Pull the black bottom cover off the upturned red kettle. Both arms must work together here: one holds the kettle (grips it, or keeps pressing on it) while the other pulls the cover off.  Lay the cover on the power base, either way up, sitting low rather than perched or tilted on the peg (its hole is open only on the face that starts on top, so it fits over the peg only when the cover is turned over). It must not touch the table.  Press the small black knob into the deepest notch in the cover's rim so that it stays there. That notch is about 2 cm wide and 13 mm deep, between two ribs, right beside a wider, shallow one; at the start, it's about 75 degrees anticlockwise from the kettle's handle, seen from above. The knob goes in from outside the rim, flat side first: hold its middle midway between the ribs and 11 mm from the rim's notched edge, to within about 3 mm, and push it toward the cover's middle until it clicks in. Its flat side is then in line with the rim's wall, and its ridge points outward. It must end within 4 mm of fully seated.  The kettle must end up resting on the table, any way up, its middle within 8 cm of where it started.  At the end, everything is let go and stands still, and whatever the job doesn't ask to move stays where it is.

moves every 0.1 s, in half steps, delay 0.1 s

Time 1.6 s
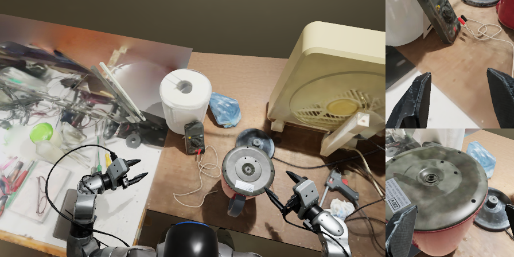C564 R555680295445539574580499560074e581685227 L463705310581539544546503411044e419705249

R487488546492480497500 L572502487500532500500
R488490543491480494500 L575502481500534500500
R489490539491482494500 L571500480502532500500
R494492531488492490500 L570504472500526500500
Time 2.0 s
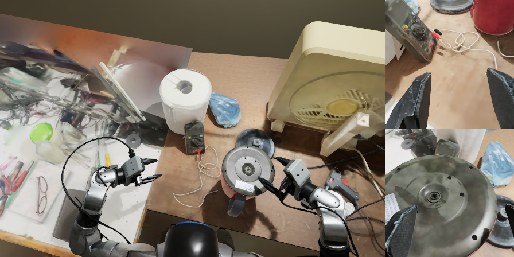C564 R551679303437547562570500571074e579674235 L475705308588539528528505404044e421704256

R500494524484500485500 L573506467498524500500
R498494520485504483500 L572502464498522500500
R503498517483508483500 L570504460496520501500
R503498515483508483500 L570508452496518501500
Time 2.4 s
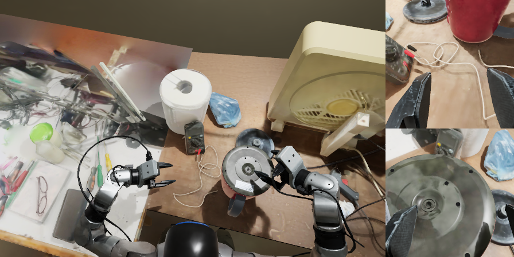C564 R549679306442560556570500572074e576667242 L487706303590539517517504401044e423705261

R503498515483508481500 L573508446496520501500
R506496509490506488500 L571510444498520500500
R509494506497506495500 L569510444498518502500
R510492502 L568512441496518501500
